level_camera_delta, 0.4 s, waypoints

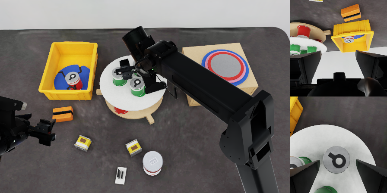R -18 598 474, -15 82 55, 96 0 26, 64. L -275 532 249, 17 71 69, -97 -1 25, 64. Camera 734, -1 86 51, 100 1 0

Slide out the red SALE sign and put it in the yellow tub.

R508438491499506505457 L500500500500500500501
